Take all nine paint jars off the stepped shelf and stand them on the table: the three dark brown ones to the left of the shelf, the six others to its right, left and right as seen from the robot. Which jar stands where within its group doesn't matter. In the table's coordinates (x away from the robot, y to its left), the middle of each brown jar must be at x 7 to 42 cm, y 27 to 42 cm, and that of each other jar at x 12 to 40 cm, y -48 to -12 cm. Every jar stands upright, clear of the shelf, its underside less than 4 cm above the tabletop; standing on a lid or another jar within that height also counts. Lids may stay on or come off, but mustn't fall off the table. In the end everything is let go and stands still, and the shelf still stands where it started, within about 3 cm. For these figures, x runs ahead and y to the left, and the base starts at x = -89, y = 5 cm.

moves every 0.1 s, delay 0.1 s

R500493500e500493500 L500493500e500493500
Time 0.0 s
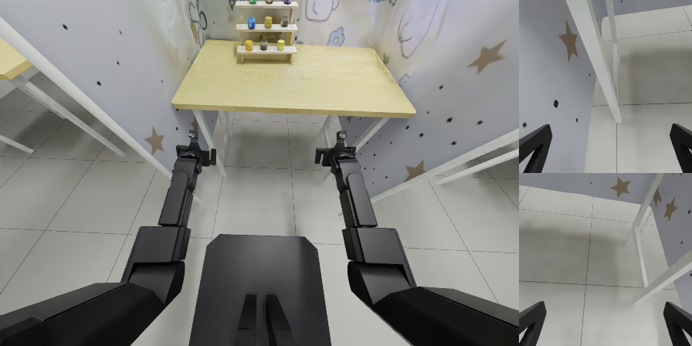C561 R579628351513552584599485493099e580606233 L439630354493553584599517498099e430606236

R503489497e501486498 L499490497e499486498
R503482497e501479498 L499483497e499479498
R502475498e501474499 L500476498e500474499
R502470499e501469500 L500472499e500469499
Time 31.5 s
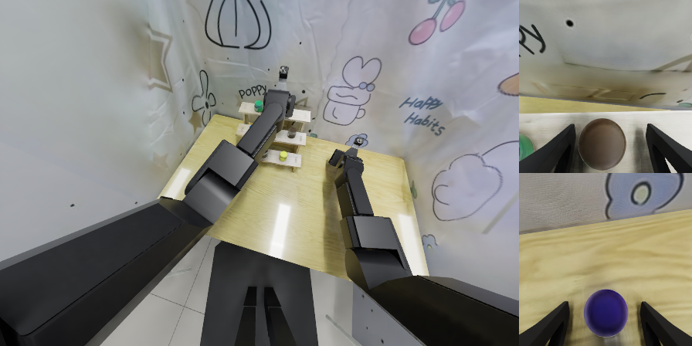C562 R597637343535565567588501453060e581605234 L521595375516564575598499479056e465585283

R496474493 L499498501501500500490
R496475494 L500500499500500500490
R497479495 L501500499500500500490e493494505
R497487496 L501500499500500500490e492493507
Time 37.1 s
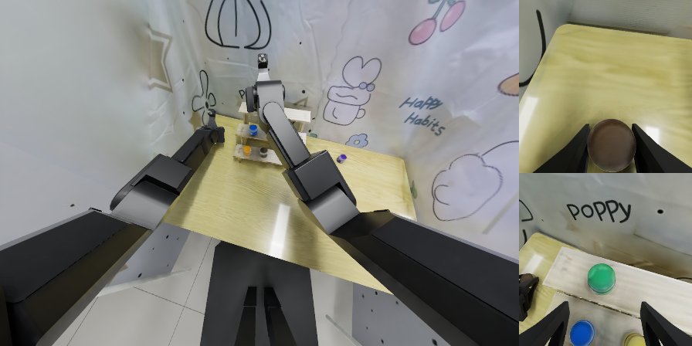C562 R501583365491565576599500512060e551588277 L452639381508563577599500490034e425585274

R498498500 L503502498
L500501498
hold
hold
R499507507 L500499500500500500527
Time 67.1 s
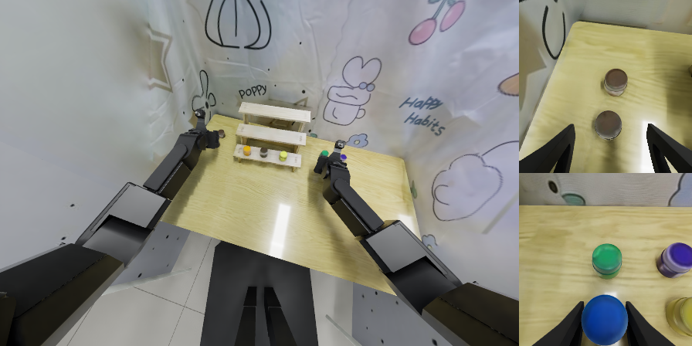C562 R574636335523563574596500471034e598597235 L448624361509564577599500489059e411591254

R500515499
R500508500
R501504499
hold
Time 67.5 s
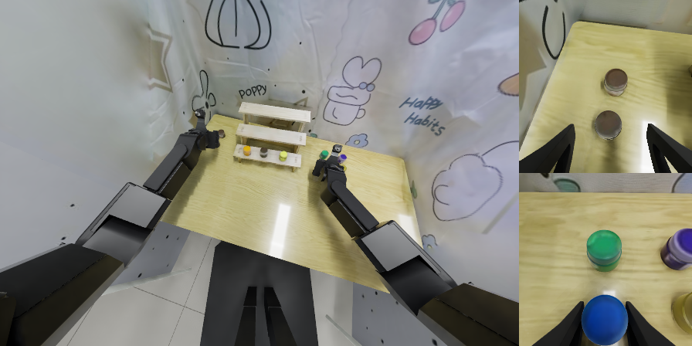C562 R574639335523564574596500470034e597598235 L448624361509564577599500489059e411591254

hold
hold
R500500500500501501527
R499500500500500500527
R500500500500500500518
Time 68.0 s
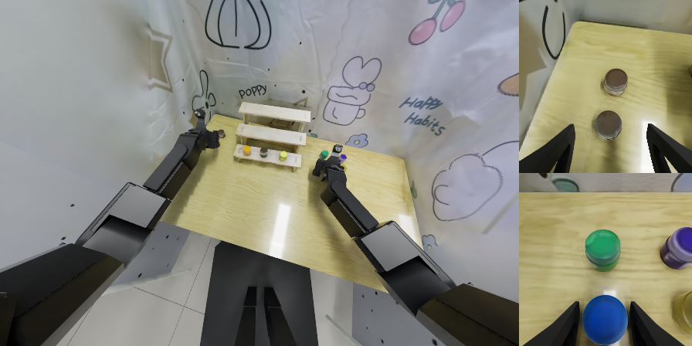C562 R574639335523564574595500470058e596599234 L448624361509564577599500489059e411591254

hold
hold
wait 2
R499494497
R498489494
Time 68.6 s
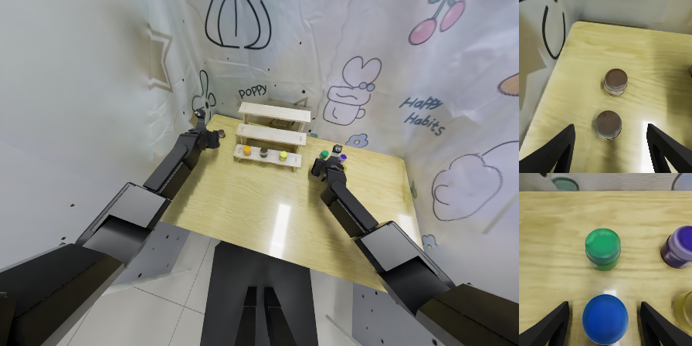C562 R574640335523564573595500470060e596599234 L448624361509564577599500489059e411591254

R495478489
R493468487
R486458484502497500500
R479454481502495500500
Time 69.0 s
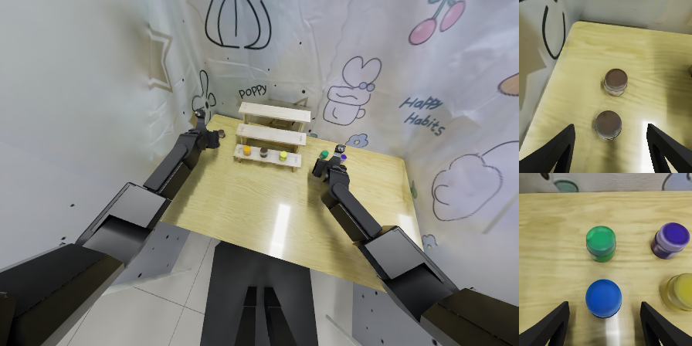C562 R573632329525566571595499468060e597598232 L448624361509564577599500489059e411591254

R459453484503489501500
R448456486503485501500
R438466493502484501500
R434472500503485501500e476507520
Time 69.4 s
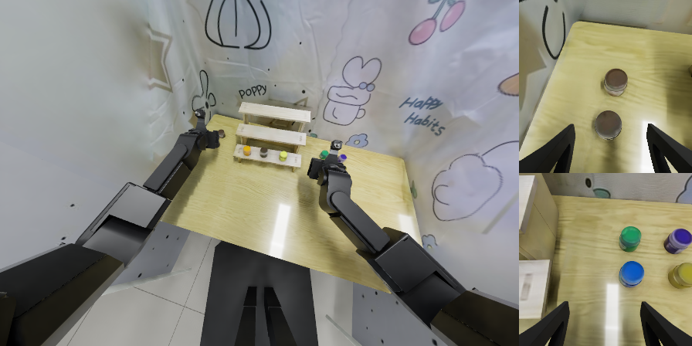C562 R557619322514566573598498482060e596599234 L448624361509564577599500489059e411591254

R432479508503488502500e463511523
R433488507502492503500
R449494508501496501500
R462500507
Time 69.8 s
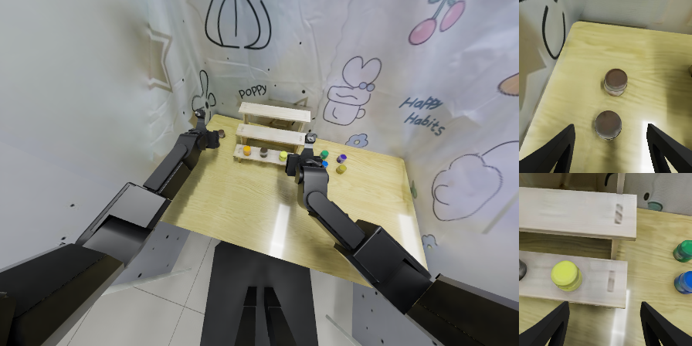C562 R533614325504565576600501493060e585602240 L448624361509564577599500489059e411591254

R474500506
R479499505
R488497504
R494496503
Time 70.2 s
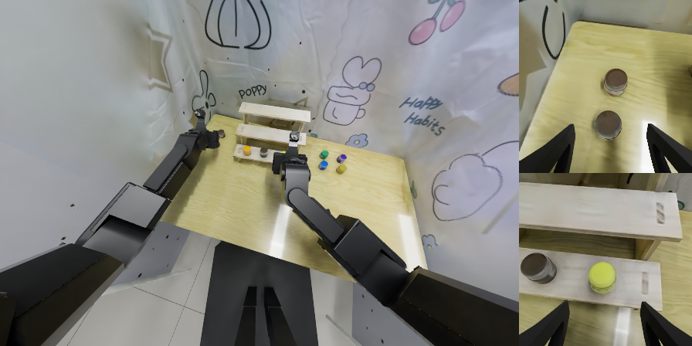C562 R526615327504565576600501493060e577603244 L448624361509564577599500489059e411591254

R498496502
R498496502
R499497502
R500498501
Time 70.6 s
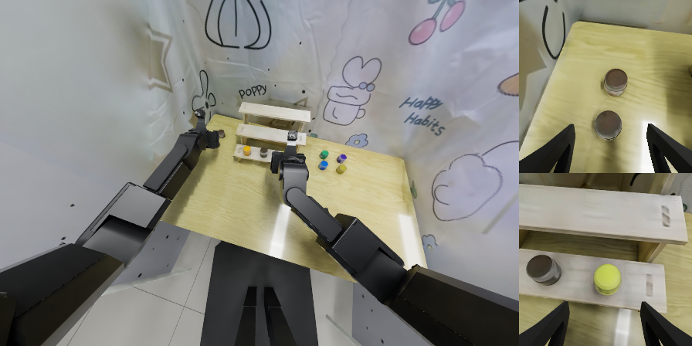C562 R525614327504565576600501494060e577603245 L448624361509564577599500489059e411591254

hold
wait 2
R501506507
R501515513
R504521515
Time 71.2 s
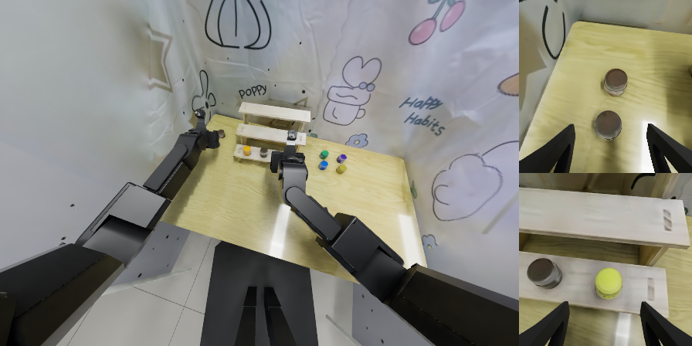C562 R525617329504564577600501494060e577603245 L448624361509564577599500489059e411591254

R505518514
R504513513
R502509511
R502506507
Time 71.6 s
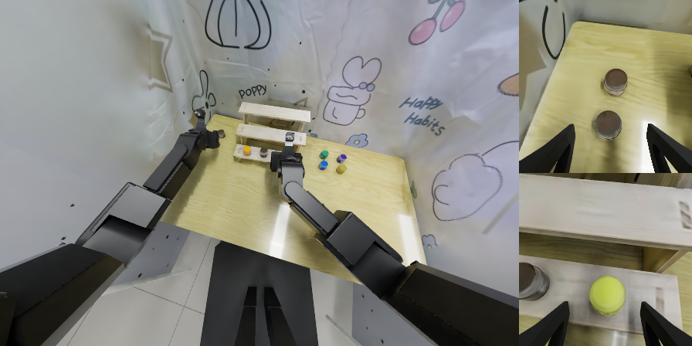C562 R526623334504564577600500494060e576603246 L448624361509564577599500489059e411591254

R502505506
R501505506
R501505507
R501504507
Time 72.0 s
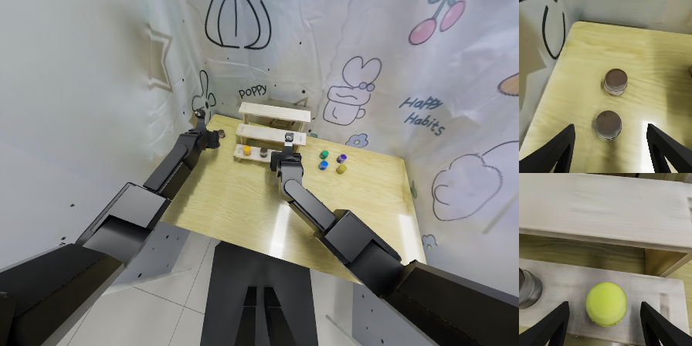C562 R526625335505564576600500494060e576603247 L448624361509564577599500489059e411591254

R502504507
R502503505
R501501503500501501495
R500499502500501501495
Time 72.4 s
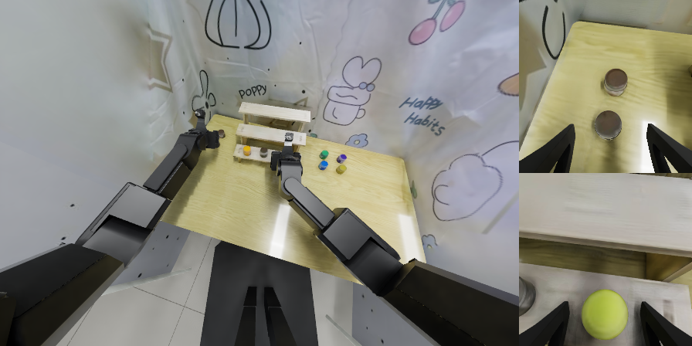C562 R527627337505564577600499494058e575603248 L448624361509564577599500489059e411591254

R500499501499500501490
R500499501499500501490
R501498501500501501490
R501498501500501501490
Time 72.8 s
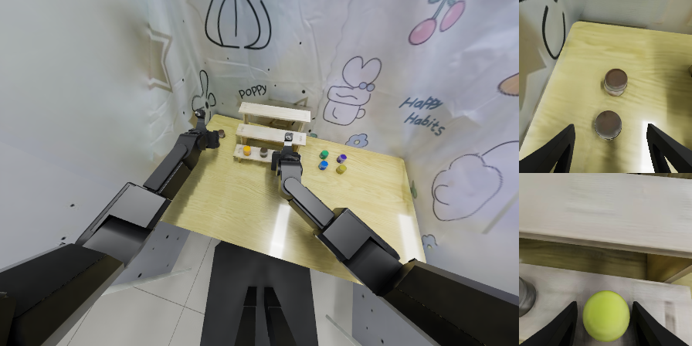C562 R527627337505564577600499494043e575603248 L448624361509564577599500489059e411591254

R500499500500500501490
R499499500500500501490
R500499499500500500490
R500499499500500500495
